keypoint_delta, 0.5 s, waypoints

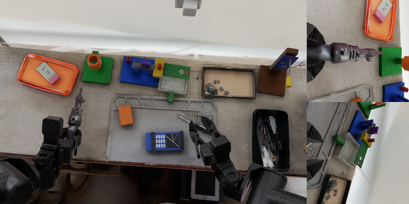R 142 1071 216, -33 46 82, 93 0 37, 29. L -265 1097 187, 10 82 56, 99 -1 -16, 30. Camera 1155, 0 97 26, 100 0 0

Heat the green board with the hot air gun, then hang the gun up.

R499500499495500498504500502 L500487501470500507530500496
